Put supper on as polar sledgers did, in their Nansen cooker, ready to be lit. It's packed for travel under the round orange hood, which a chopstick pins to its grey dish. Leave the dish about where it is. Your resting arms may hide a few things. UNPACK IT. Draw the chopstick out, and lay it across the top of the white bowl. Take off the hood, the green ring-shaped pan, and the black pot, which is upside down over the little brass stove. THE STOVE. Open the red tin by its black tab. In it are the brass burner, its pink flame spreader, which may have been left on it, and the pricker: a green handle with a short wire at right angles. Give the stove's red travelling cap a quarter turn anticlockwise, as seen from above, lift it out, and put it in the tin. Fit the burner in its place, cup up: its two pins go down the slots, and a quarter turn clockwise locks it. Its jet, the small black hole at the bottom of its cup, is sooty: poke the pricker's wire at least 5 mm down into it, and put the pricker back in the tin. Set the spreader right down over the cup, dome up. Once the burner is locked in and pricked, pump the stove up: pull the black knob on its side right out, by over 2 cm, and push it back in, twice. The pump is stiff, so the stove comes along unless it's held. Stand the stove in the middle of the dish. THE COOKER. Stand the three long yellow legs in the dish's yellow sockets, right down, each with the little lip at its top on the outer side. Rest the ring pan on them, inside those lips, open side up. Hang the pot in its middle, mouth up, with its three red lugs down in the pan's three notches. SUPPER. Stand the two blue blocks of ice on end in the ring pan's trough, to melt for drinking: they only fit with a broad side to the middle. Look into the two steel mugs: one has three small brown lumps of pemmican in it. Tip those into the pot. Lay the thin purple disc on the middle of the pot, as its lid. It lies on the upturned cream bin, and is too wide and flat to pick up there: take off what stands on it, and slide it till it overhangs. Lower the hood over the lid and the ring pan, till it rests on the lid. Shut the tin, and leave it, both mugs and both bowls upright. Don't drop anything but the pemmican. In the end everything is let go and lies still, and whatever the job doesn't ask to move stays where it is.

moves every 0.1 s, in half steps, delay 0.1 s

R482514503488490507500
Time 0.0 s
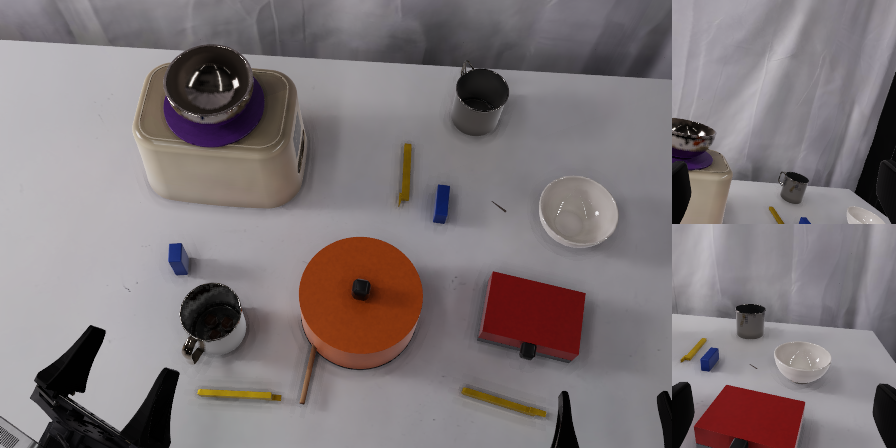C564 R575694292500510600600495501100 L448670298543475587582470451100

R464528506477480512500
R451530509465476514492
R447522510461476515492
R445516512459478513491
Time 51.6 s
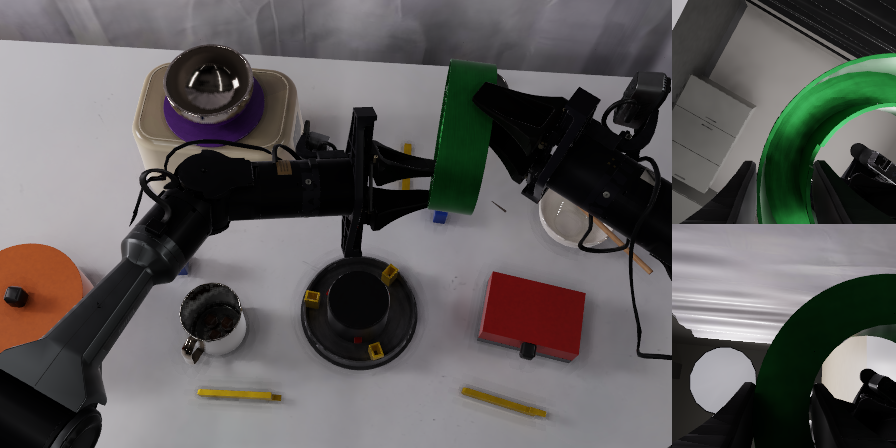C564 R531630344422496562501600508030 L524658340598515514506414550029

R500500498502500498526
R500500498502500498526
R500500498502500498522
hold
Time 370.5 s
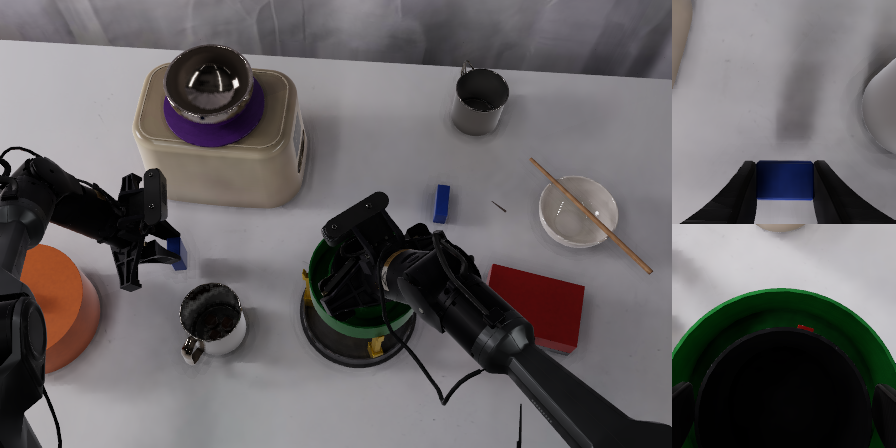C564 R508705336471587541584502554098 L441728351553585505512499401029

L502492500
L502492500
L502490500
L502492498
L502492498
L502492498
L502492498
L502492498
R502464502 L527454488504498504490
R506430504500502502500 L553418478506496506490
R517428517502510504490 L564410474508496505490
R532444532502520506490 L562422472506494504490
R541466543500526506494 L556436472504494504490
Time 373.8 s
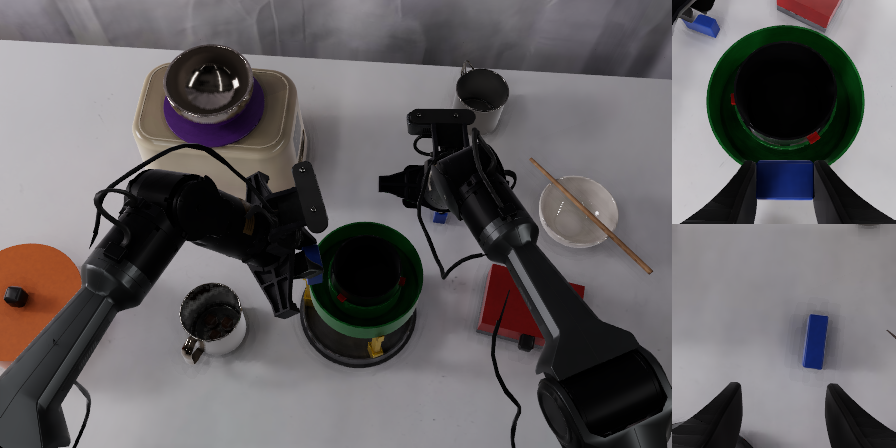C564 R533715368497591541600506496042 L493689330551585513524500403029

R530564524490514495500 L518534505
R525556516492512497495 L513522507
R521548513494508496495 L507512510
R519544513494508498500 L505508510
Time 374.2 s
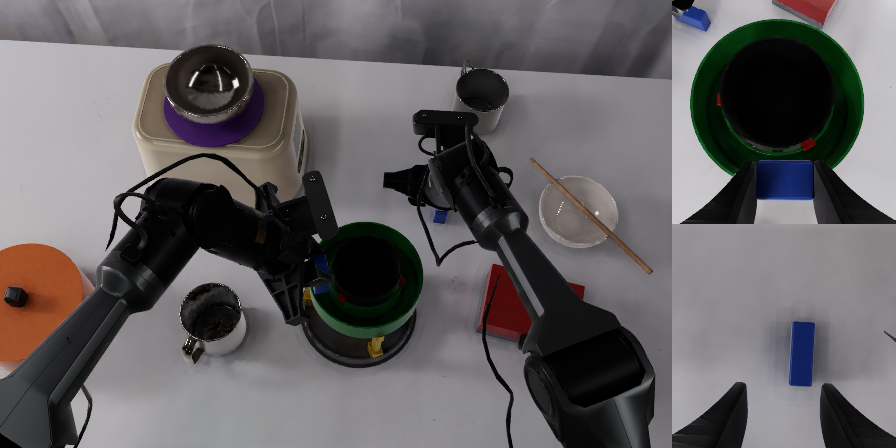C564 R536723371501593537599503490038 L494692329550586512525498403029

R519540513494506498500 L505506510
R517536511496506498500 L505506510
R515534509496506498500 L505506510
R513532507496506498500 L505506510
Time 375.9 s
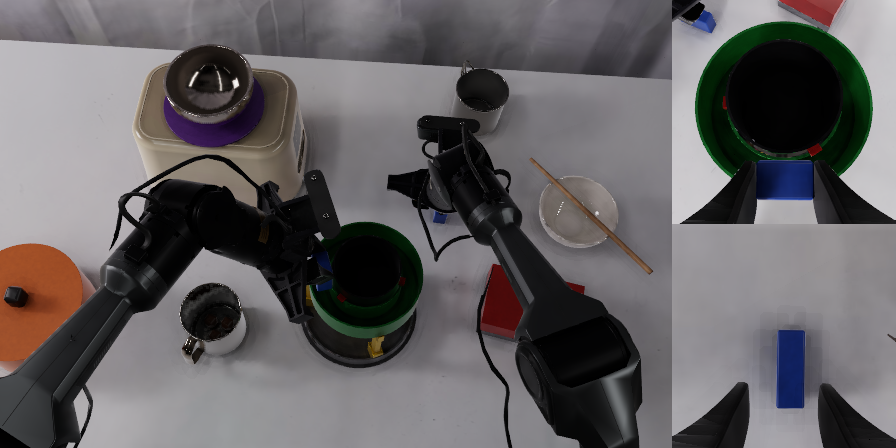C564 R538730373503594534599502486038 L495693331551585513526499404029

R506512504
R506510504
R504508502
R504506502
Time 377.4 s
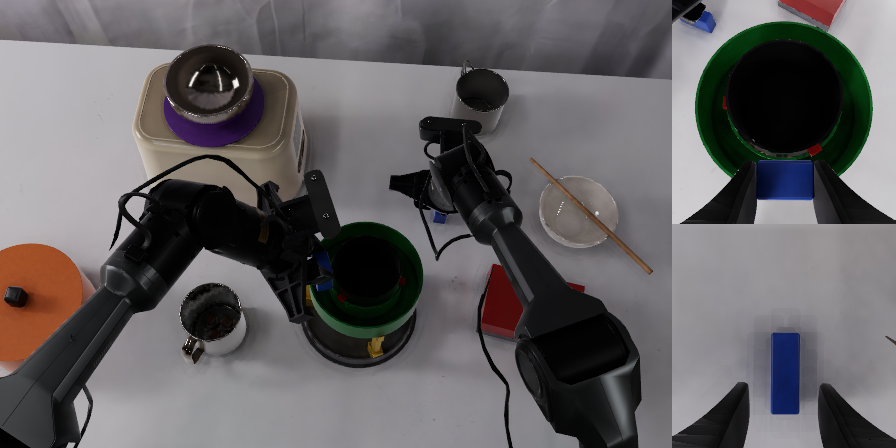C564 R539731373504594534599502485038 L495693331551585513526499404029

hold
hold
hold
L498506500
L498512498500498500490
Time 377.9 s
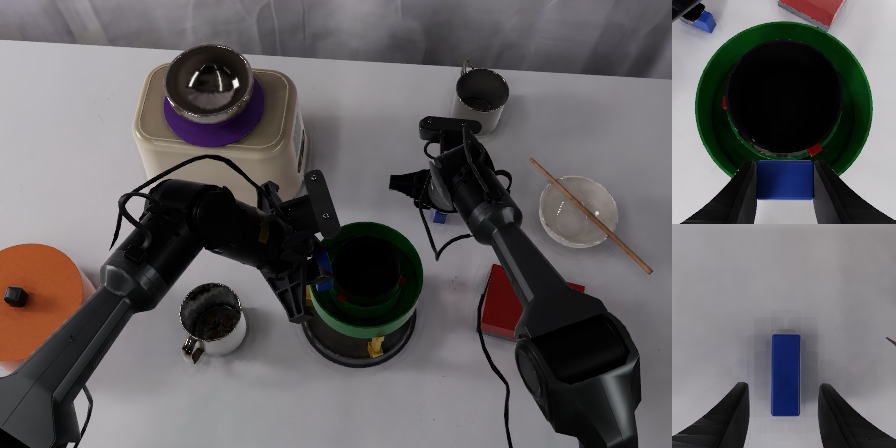C564 R539731373503594534599502485038 L495693331551585513526499404029

L496516498500496500490
L498510498
hold
L502494500
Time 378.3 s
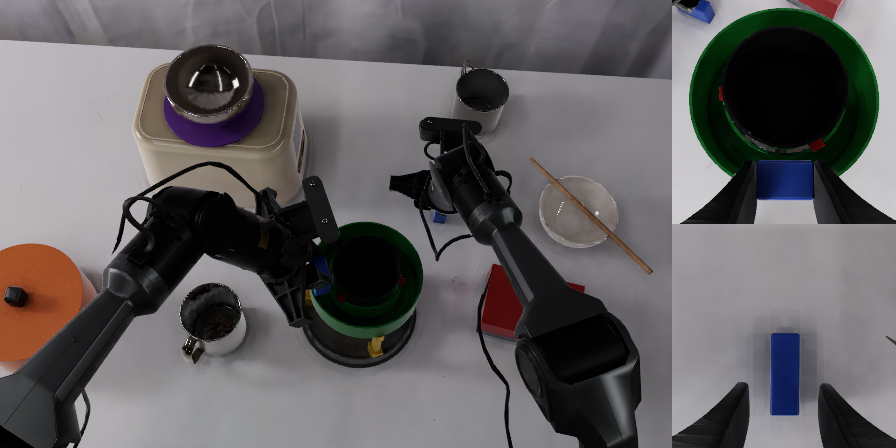C564 R539732373504594534599502485038 L494696330550586513528498404029

L500492500
L500492500
L500492500
L500492500
L500492500
L500494500
L500496500
hold
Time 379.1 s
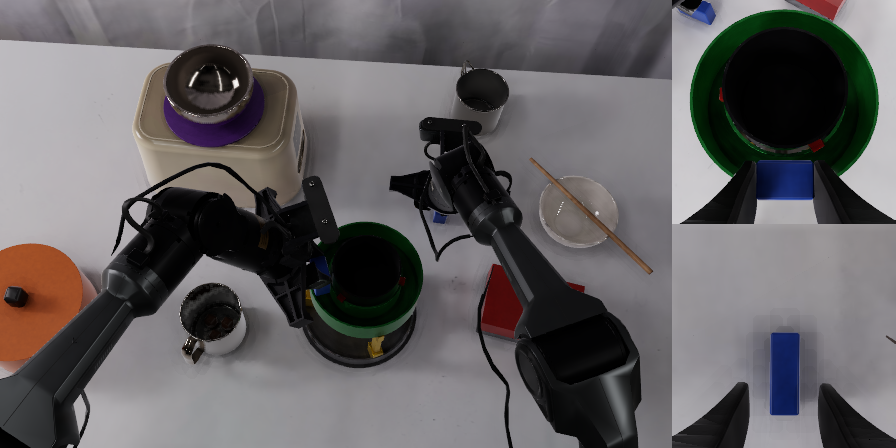C564 R539732373504594534599502485038 L494696330550586513528499404029

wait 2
L502502500
L502506500
L502510500
L502514498
L500518498
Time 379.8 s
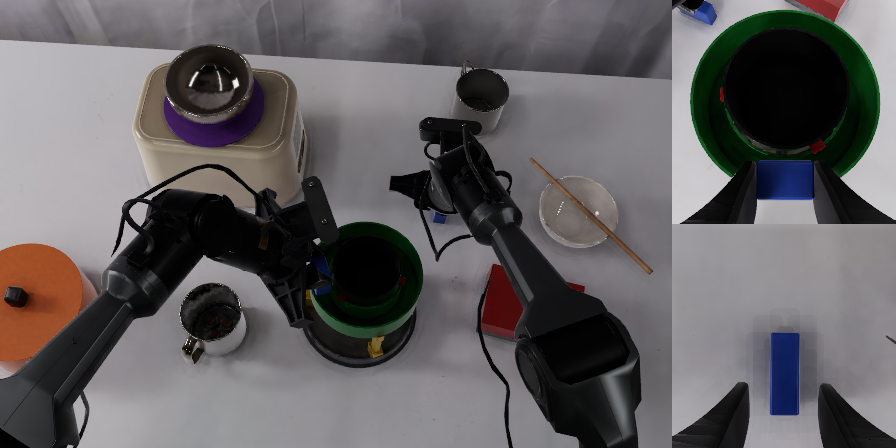C564 R539732373504594534599502485038 L494697330550585514529499404029

L500520498
L502516500
L502516500
L502518500
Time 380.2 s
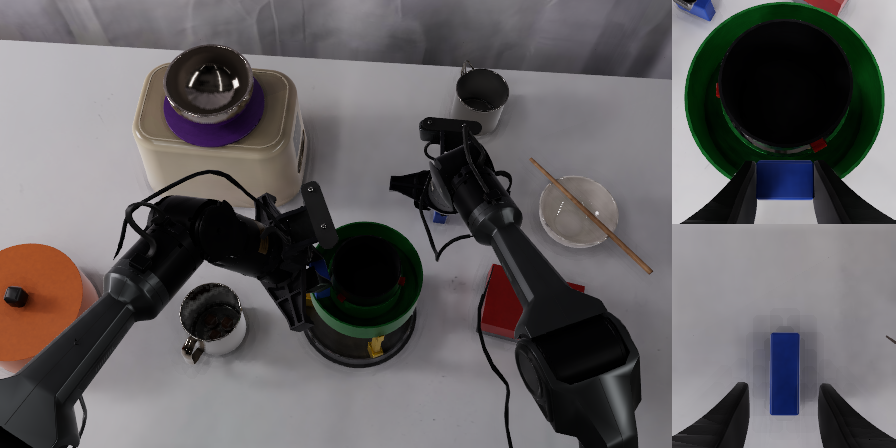C564 R539732373504594534599502485038 L494699330550585514529499404029

L502522500
L500516500
L502512500
L502510500
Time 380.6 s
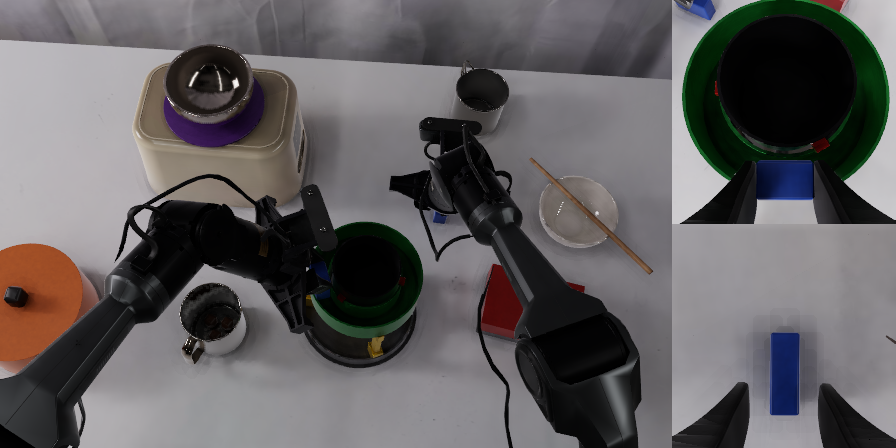C564 R539732373504594534599502485038 L494700330551585515529499404029

L500510500
L500510500
L502510500
L502510500
L500510500
L500510500
L500510500
L500510500
L500510500
L500508500
L500506500
L500504500
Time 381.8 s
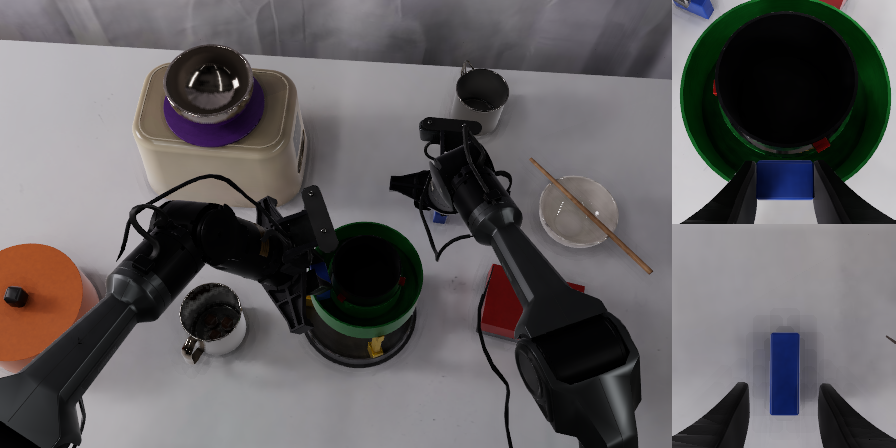C564 R539732373504594534599502485038 L494701330551585514528499404029

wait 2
L500510500
L500516500
L500518500
L502518500
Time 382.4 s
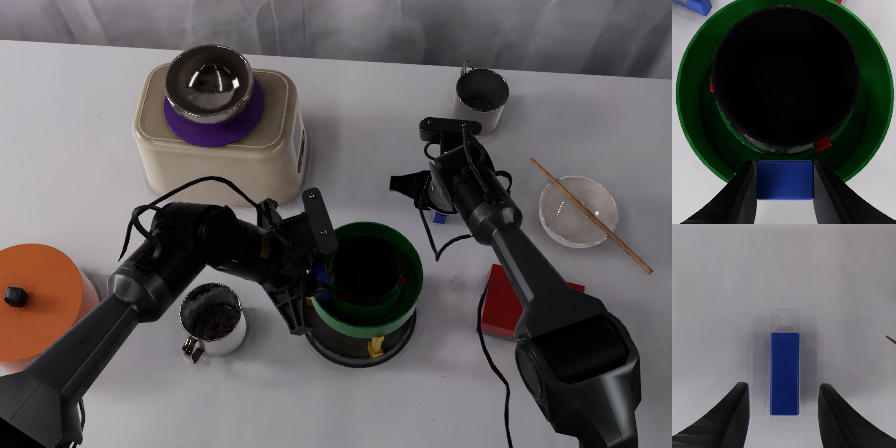C564 R539732373504594534599502485038 L494703330550585514528499404029

L502518500
L500518500
L502512500
L502506500
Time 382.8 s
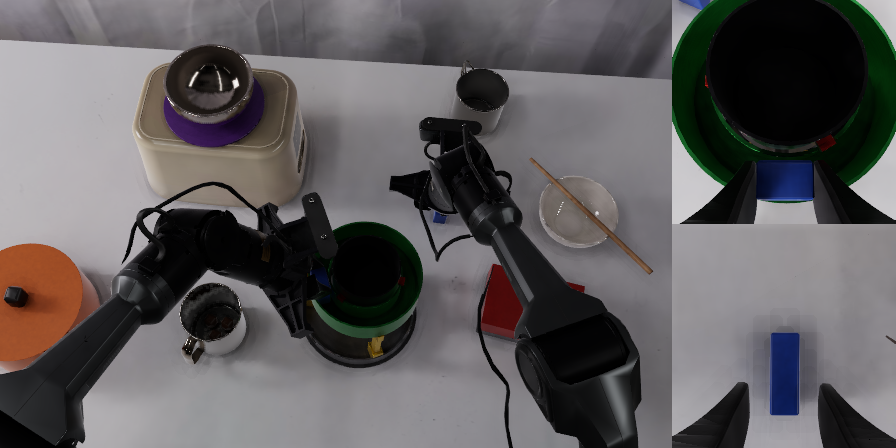C564 R539732373504594534599502485038 L494705330550585514529499404029

hold
hold
L502502498500500500514
L502502498500502500512
L500502498500502500509
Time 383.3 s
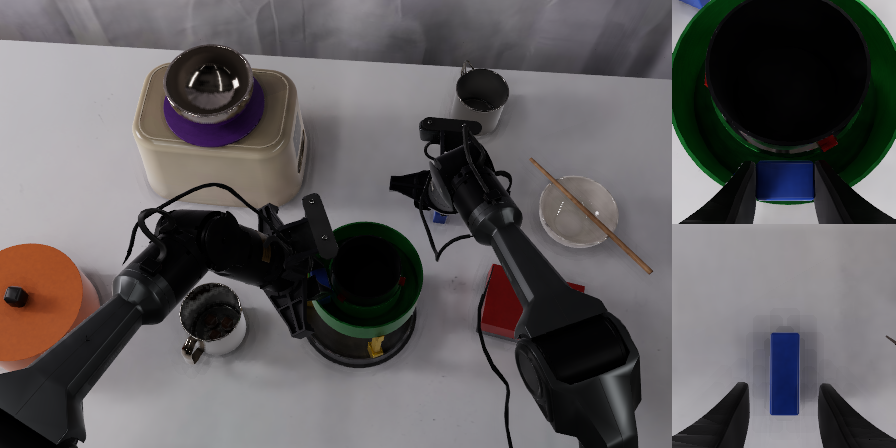C564 R539732373504594534599502485038 L494706330551585514528499404040

hold
hold
hold
hold
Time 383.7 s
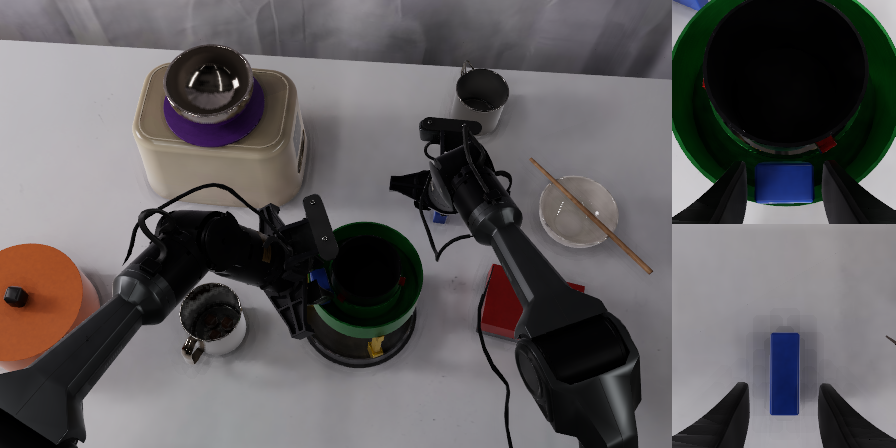C564 R539732373504594534599502485038 L494706330551585514528499404040

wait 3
R500528500
R502558500
R500554500
R500556500
R500554500
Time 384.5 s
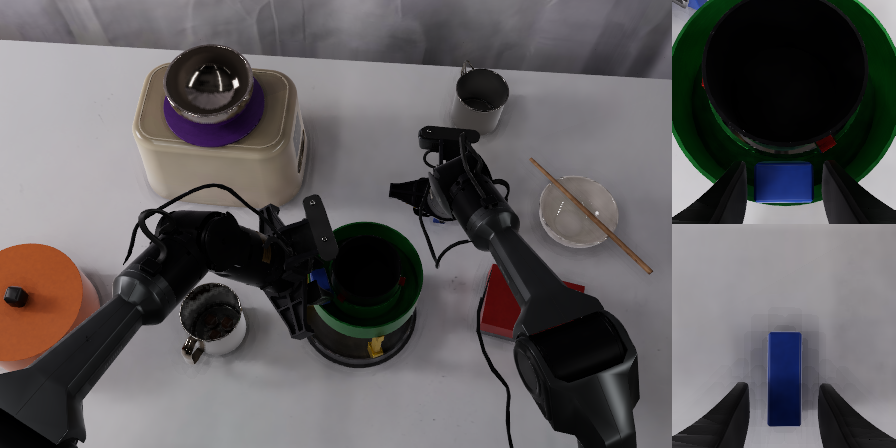C564 R539738373503594534599502485038 L494706330551585514528499404040

R500540500
R500528500
R500516500
R500512498
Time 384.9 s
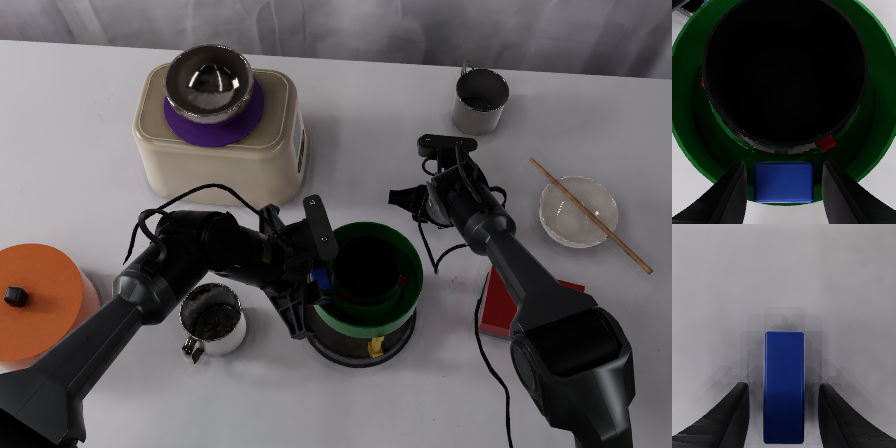C564 R539742373503594535599502485038 L494706330551585514528499404040

R500512498498500500462
R500512498498500500462
R500512498498500498477
R500512498498500498482
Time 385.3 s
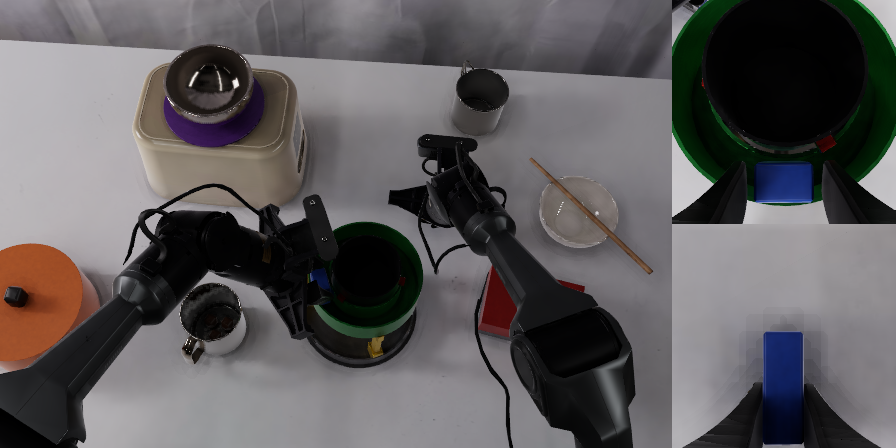C564 R539742373503594535599502485019 L494706330551585514528499404040

R500512498498500500481
R500512498498500500482
R500470498
R500430496
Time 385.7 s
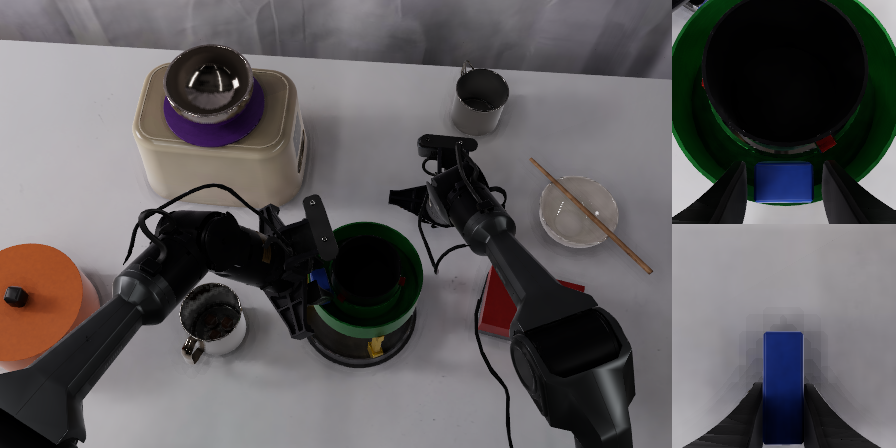C564 R540742373504594535599502485019 L494706330551585514528499404040

R500436496
R498452500
R496478500
R496492498
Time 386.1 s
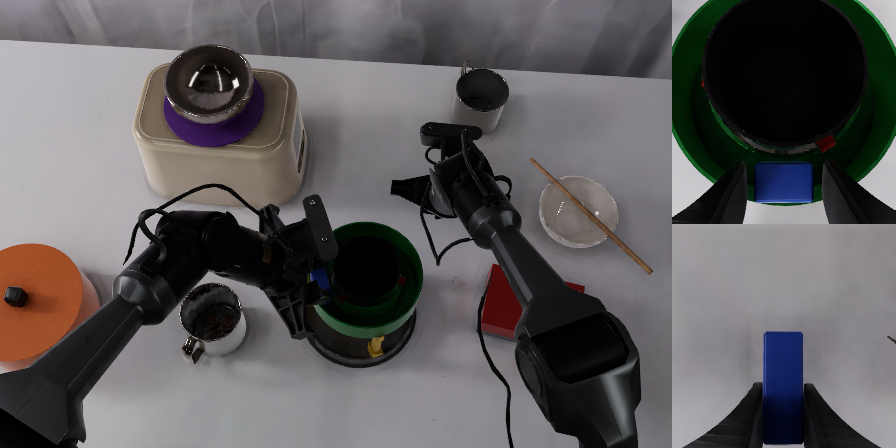C564 R540734373504594534599501485019 L494706330551585514528499404040

R496494498
R496494498
R496494500
R496494500
R496492500
R496494500
R496494498
R496494498
R496494500
R492460470498486506490 L492464495498498498500
R488424441497472510490 L481430491498496498500
R482398419501462514490 L493402480495486488500
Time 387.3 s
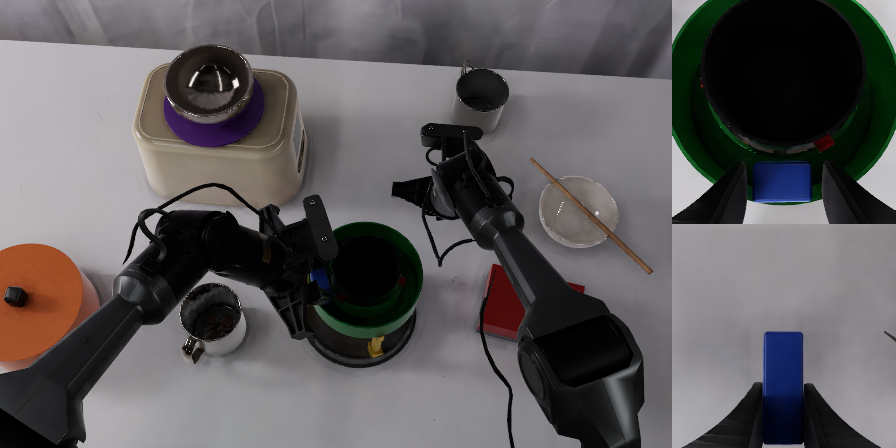C564 R540730369501594533599502490019 L494703329551585512528497404040

R478388415505460518490 L506388476495476480500
R478390413511458517490 L520388471490468473500
R478394415515458517490 L526388468488466469500
R478394419519460517490 L532388466484468467500
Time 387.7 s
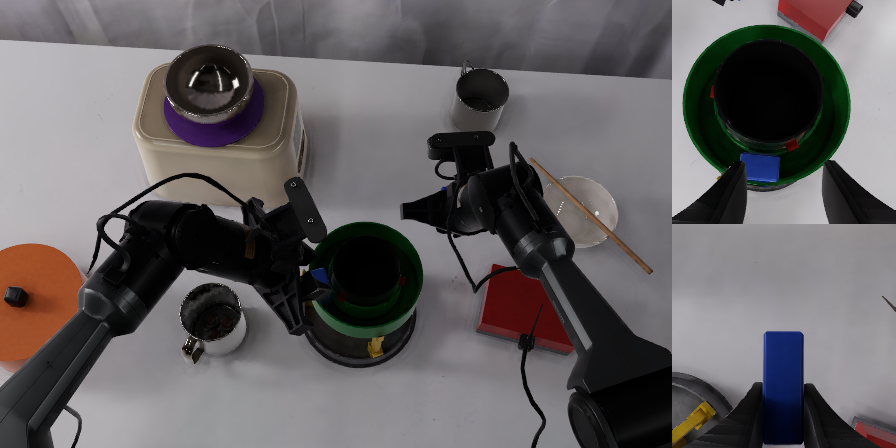C564 R538711355485592535599511513019 L495687325558580516541488410040

R478394419523460518490 L534386464484472465500
R479396423527462516490 L533386462482474465500
R479398425531464516490 L531384460480474465500
R479402427533466514490 L531382458478476465500
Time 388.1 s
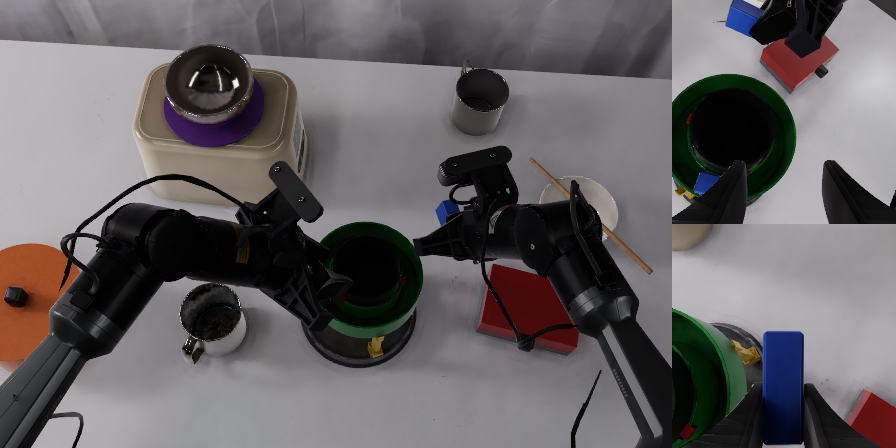C564 R535694341469585542592516535019 L500671320568571518552471419040

R481404429535466514490 L531382458475478464500
R481406433537468513490 L531382458475480464505
R482408435539470511490 L531380456473482464505
R482410437541472511490 L531378454473484464500
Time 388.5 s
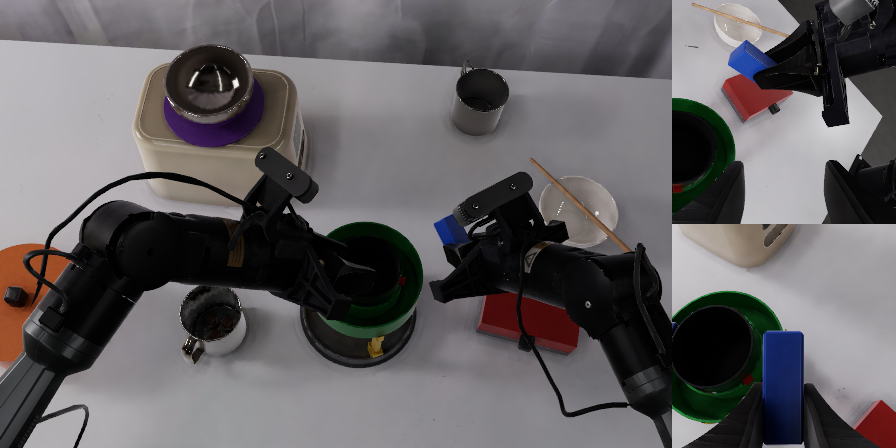C564 R533679329455573551583513554019 L505654315578561518554451432044

R482410437541472509490 L529378454471486464500
R484414443541476509490 L544418467478492473500
R484420447539478507490 L557456480485496481500
R487440461530484506490 L554484492493498488500
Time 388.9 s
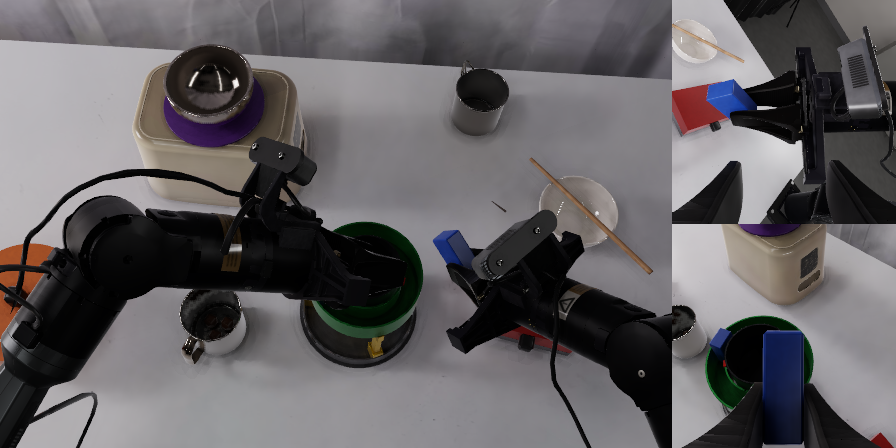C564 R531665319444559559574503567019 L512640308585551514549434443044

R490448467526486506490 L534492506497496492500
R490456473522488504490 L515490511502494494500
R490458475520490505490 L505486510504494496500
R491462479518492505490 L503484508506496496500
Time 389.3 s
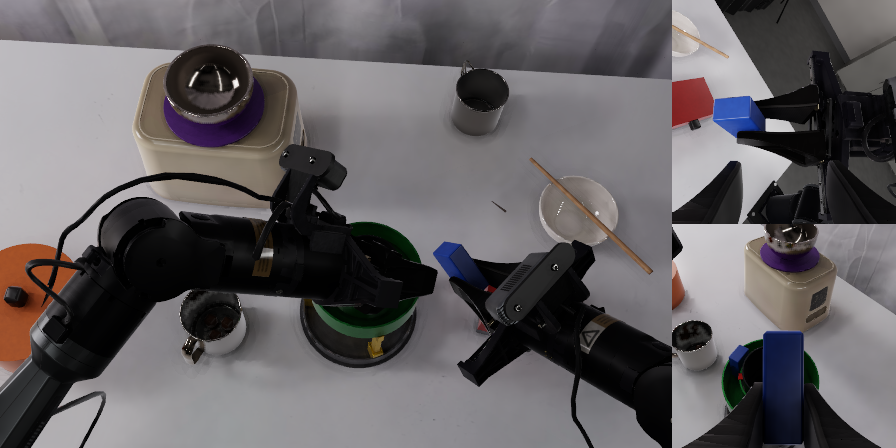C564 R530658314440550562569495572019 L516641308586550513548432445044

R493468482514492505490 L503486508506496496500
R491476489510494503490 L503486508506496496500
R493482488510494503490 L502484506504496496500
R493484486510494503490 L502486506504496496500
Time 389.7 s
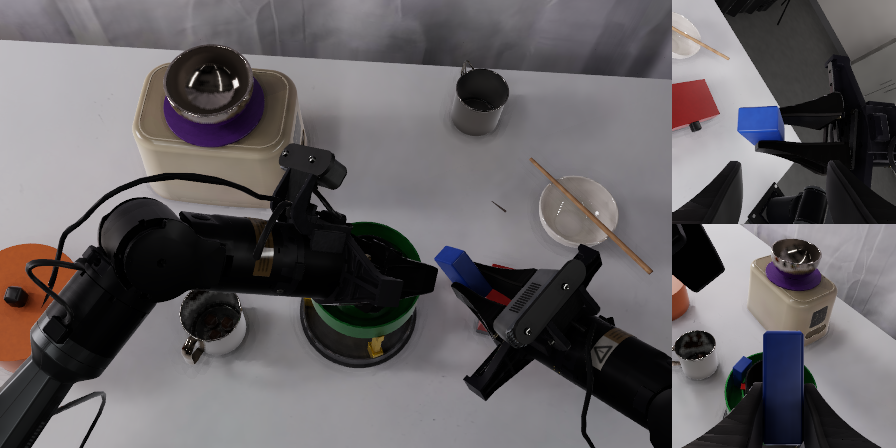C564 R530655312438546563567491573019 L516641309586550513548432445044

R491482485512494505490 L502486506504498496500
R493482486512494505490 L502486506506498496500
R493482486512494505490 L502486506504496496500
R493484490510496503490 L502486506504496496500
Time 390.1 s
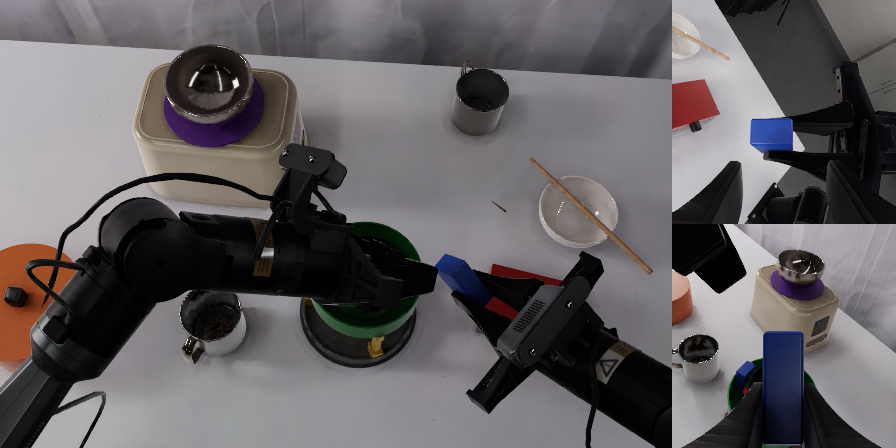C564 R529653309435542563565487575019 L516641309586550513548432445044

R494486496506498504490 L502486506504496496500
R494490498 L502486506504498496500
R494492498 L502486506506498496500
R494492498 L502486506506498496500
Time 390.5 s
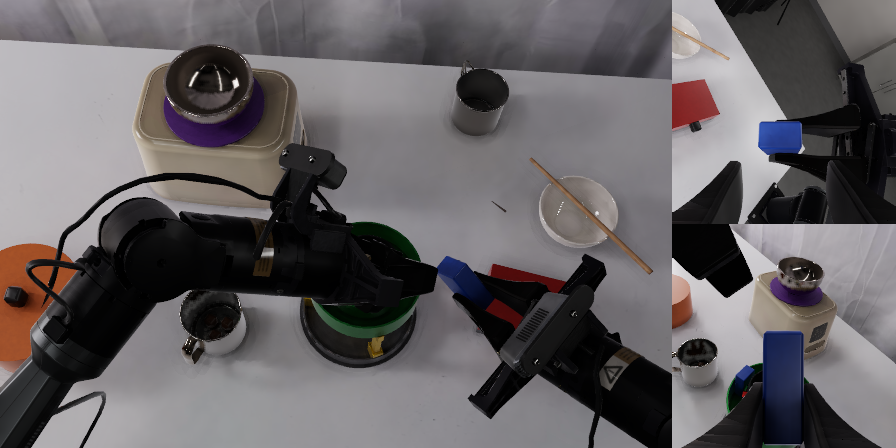C564 R529652309435540564565485575019 L516641309586550513548432445044

R494492498 L502486506504496496500
R494492498 L502486506504496496500
R494492500 L502486506504496496500
R494494500 L502486506504498496500
R496494500 L502486506506498496500
R496494500 L502486506506496496500
R496496500 L502486506504496496500
R496496500 L502486506504496496500
R496496500 L502486506504498496500
R496496500 L502486506504498496500
R496496500 L502486506504498498500
R498496500 L502486506504496496500
L502488504
L500490504
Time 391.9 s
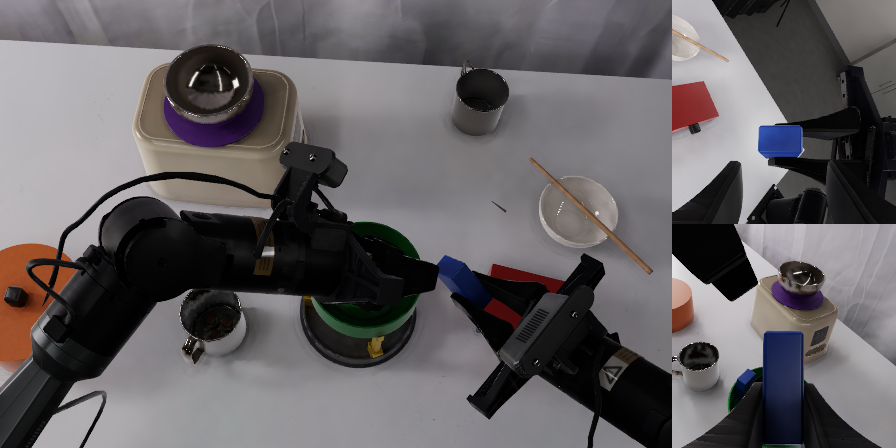C564 R529652309434539564565486575019 L516641309586550514548432445044

L500490504
L500488504
L500488504
L500488504
L500488504
L500488504
L500486504
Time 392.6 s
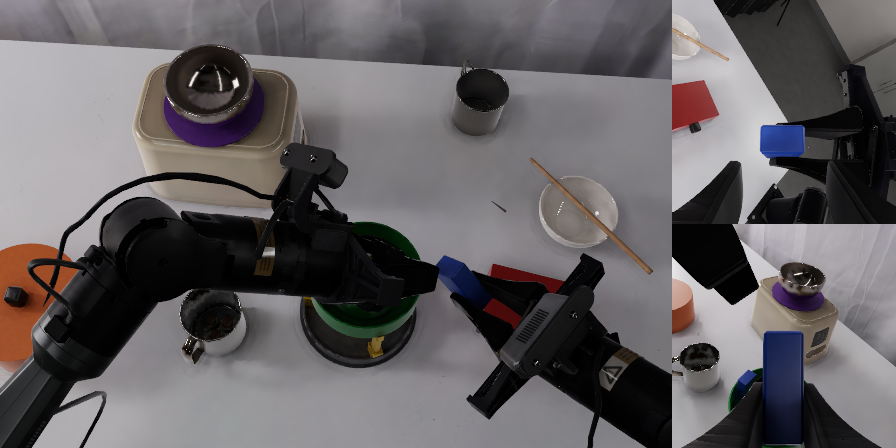C564 R529652309434539564565486575019 L516641309586549514548432445044

L500488502
L500492500
L500492500
L498492500
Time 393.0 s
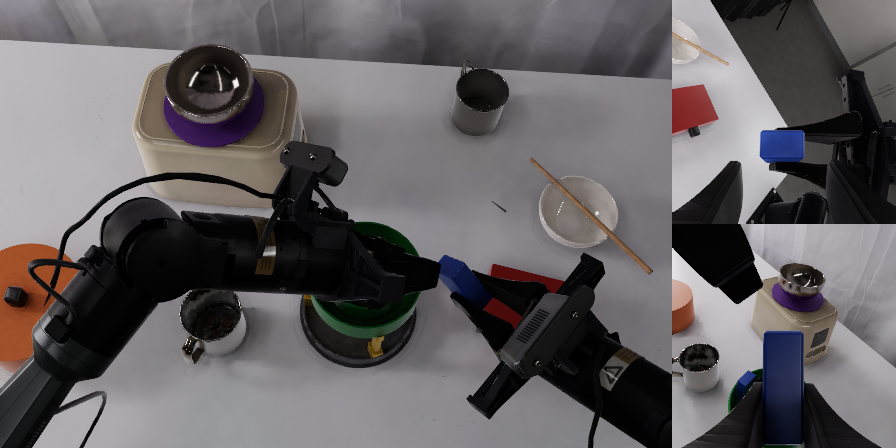C564 R529651308434539564564486575019 L516640309586549515548432445044

L498492500
L498492500
L498492500
L498492500
L498492500
L498492500
L500494500
L500494500
L500496500
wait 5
L514508503
L524520506500502500500
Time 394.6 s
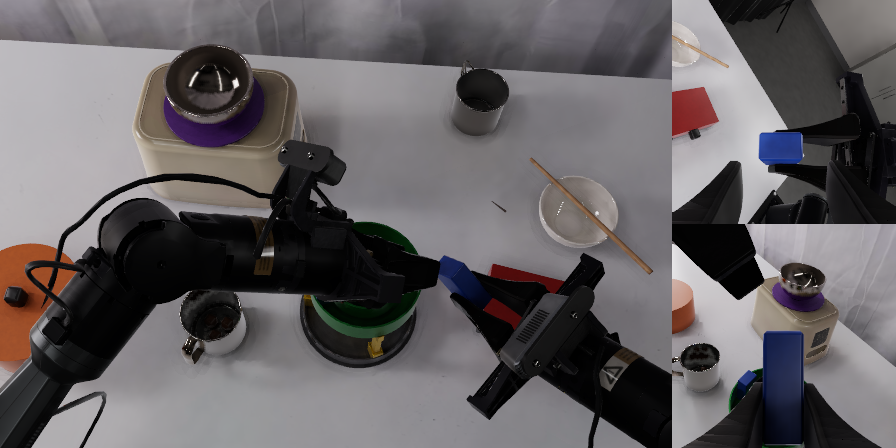C564 R529651308434539564564486575019 L517640309586548516548432444044

L524520506
L527528510
L529532510
L527532510
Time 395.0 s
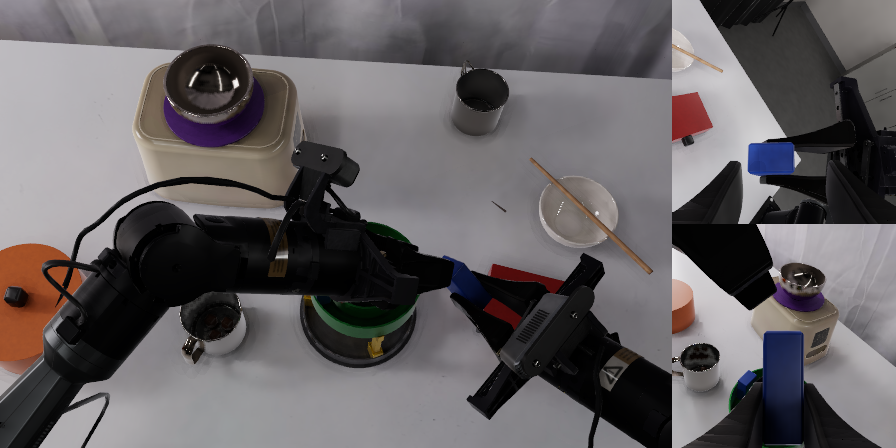C564 R529651308434539564564486575019 L520640310587547516547432444044

L521528509
L519528509
L519528507
L521528509
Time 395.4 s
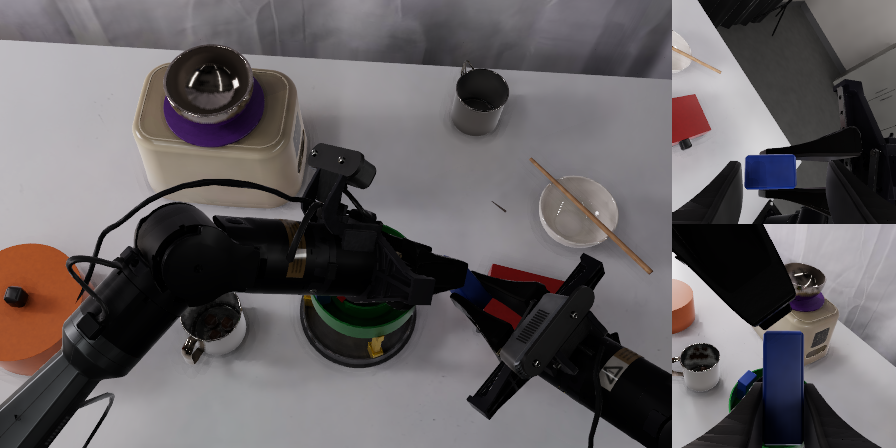C564 R529651308434539564564486575019 L523642310587546516546432443044

L521528509
L517526509
L513522507
L508518505
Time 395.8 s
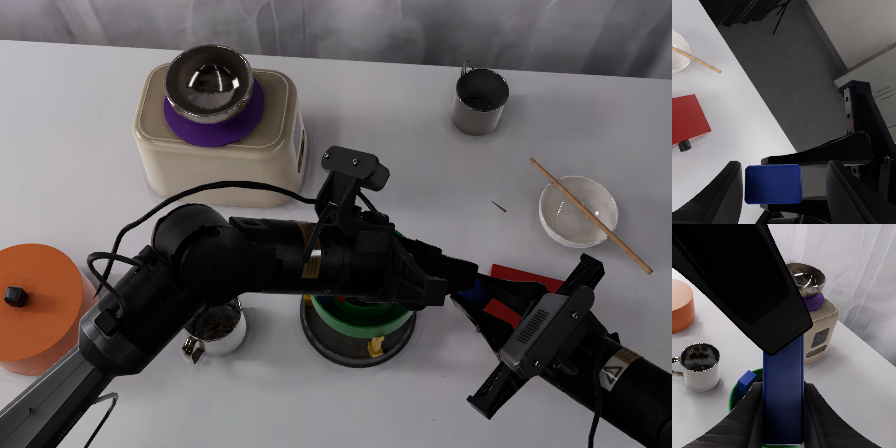C564 R529651308434539564564486575019 L525644311587547515547432443044

L506516504
L504516504
L504516506496500502460
L504514504496500502460
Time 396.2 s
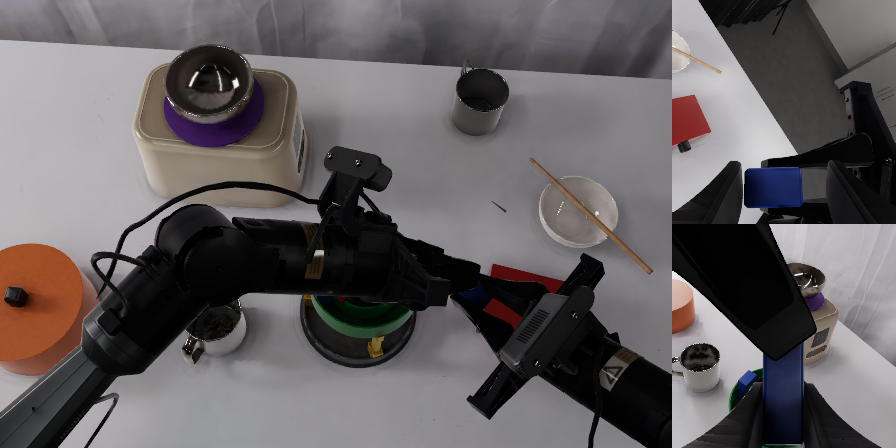C564 R529651309434539564565485575019 L525645311586548516548433443030

L506512500496502500470
L506510498496502500472
L506510498496502500472
L506510498496502500472
L506510498
L506510498
L506510498
L506510498
L506508498
L504506498
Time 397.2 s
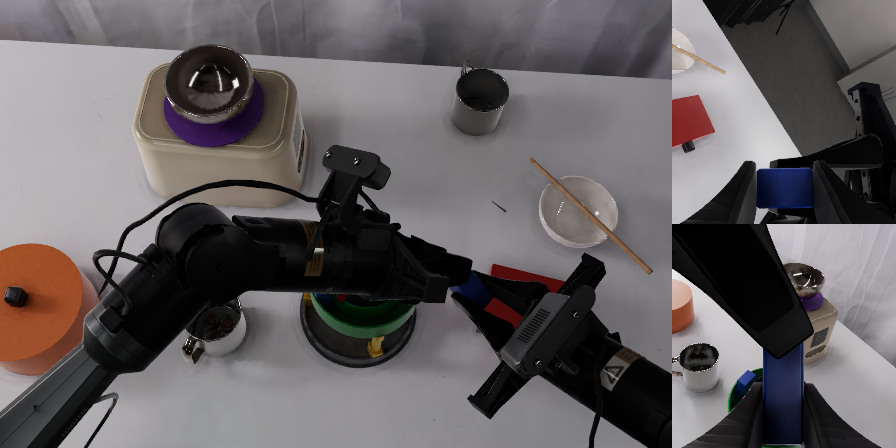C564 R529651309434539564565486575019 L525645312586548516548432444029

L504506498
L504506498
L504504498
L504506498
L504504498
L504506498
L504504498
L504504498
L504506498
R498500500500500500519 L504506498
R498500500500500500519 L504504498
R500500500500500500514 L504504498
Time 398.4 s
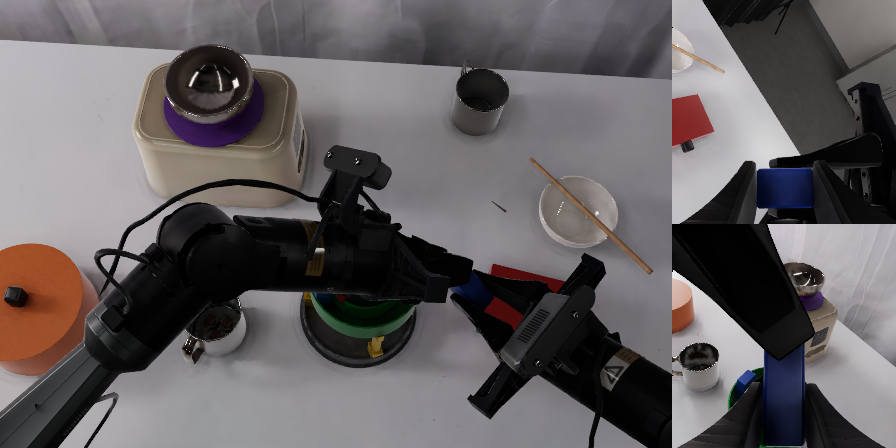C564 R528651308434539564564485575035 L526646311587548515547432444029

R504498502
R504500502 L496496500
L494496500
R504500504 L494496500
R523490484 L496496500
R544478463 L496496500
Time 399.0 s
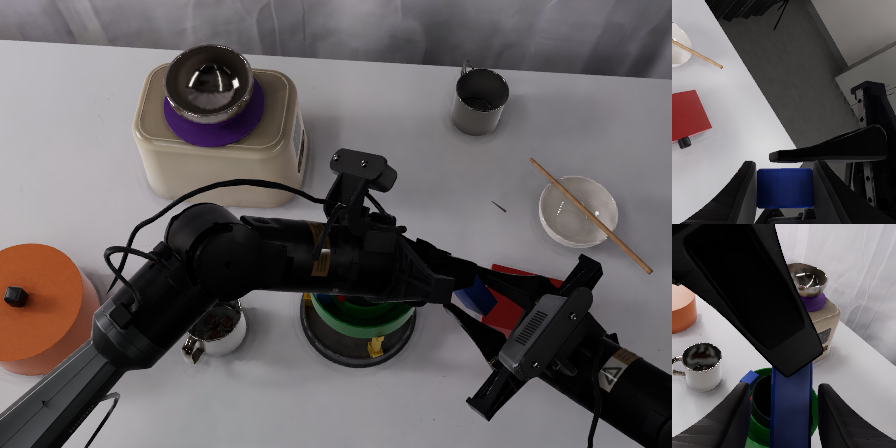C564 R529652308434539564564486575036 L526647311587548514547431445029

R541478461 L496496500
R541486457496508496500 L496496500
R548500463490518495500 L496494500
R554516470484528495500 L484518507501492514490
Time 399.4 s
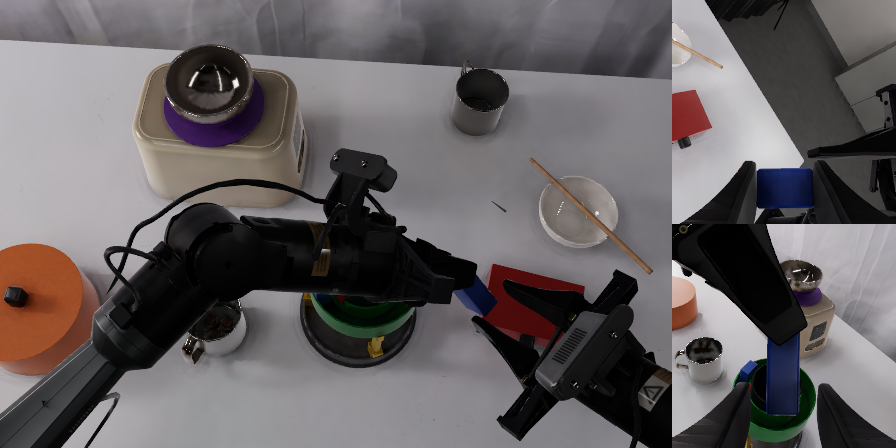C564 R536649302436541565567487573036 L526647311587548514547431445029

R556526476479536493500 L475542512500484526490
R557534482480540495500 L465560516498476536490
R559536482482542497500 L459570519499474540490
R565536485488544499500 L457572521501472542490
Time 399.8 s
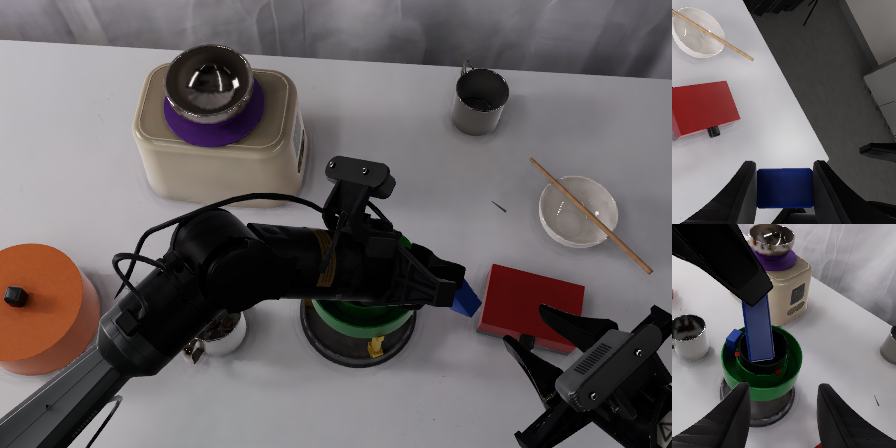C564 R544653298450550571579493561036 L523655313576561522562440450029

R567540485490546501500 L457570521503472542490
R563544488494542500500 L457570523505470542490
R562548492498538502500 L456572525507468542490
R544532497500526500500 L456572527509468541490
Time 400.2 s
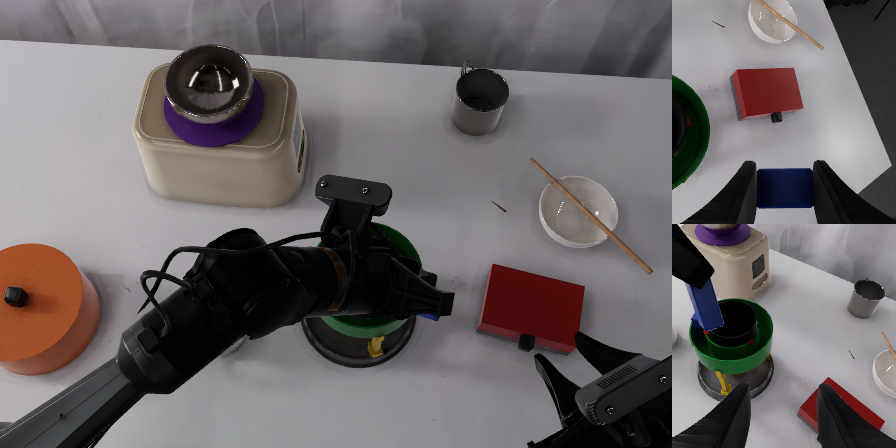C564 R553660295466553577590496543036 L517666315557575533581457460029

R526514500502514500500 L456570527513468541490
R514502501504508500500 L456566527515470539490
R510500501504506498500 L456562527519470539490
R512500501504506498500 L465540522514480527490
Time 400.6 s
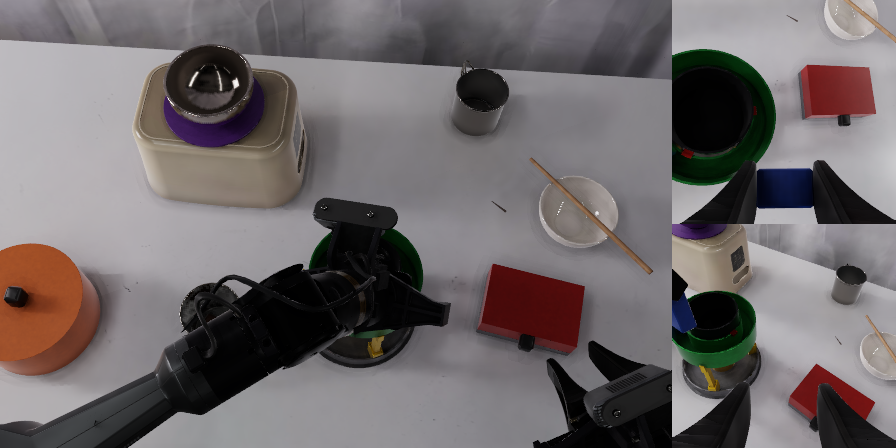C564 R554662295469553579592497539036 L512678318534583545593478471029

R512500501504506498500 L467534520516482525490
R512498501 L469532520518484523490
R510498501 L471532518518482523490
R510498501 L475522516513486517490
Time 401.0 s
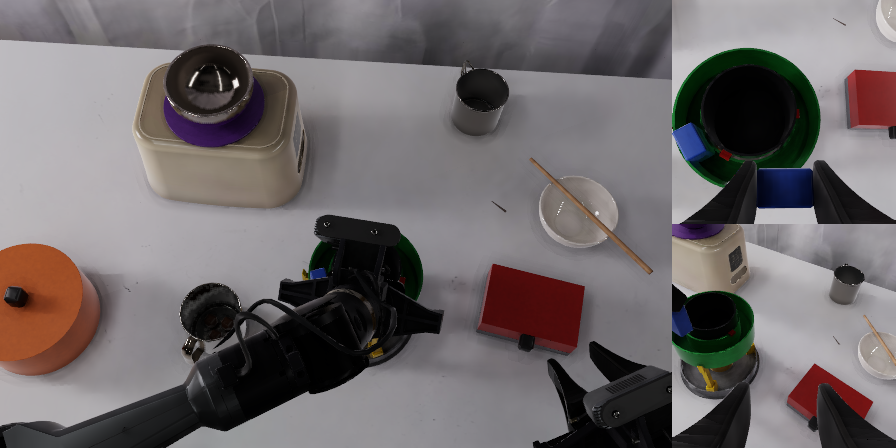C564 R555662295469553579592497538036 L509684320520582553597491477029

R510500501 L481518513509490511490
R510498501 L485516511507494508490
R510498501 L487516511507496508490
R510498501 L491514511506496506490
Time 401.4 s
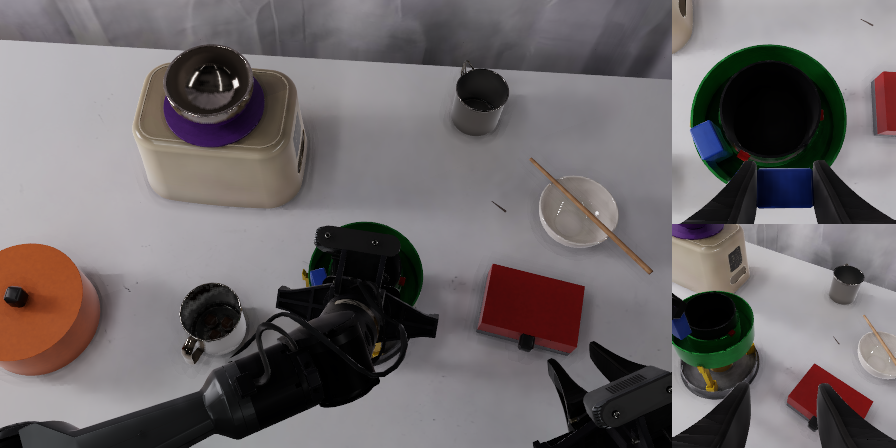C564 R555662295470553579592497538036 L506688320514582556598497480029

R510498501 L493512511506496504490
R510498501 L495512510506496504490
R508500501 L495512510508498503490
R506500502 L497506510506498504490
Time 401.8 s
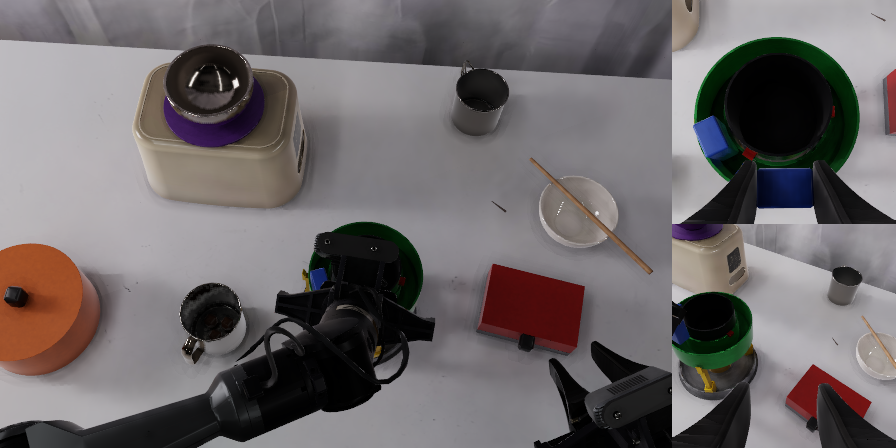C564 R555662295470553579593496538036 L506691320512582557598499481029

R506500502 L497498510506498502490
R506500502 L497494510
R508500501 L497492510
R508500501 L497492508
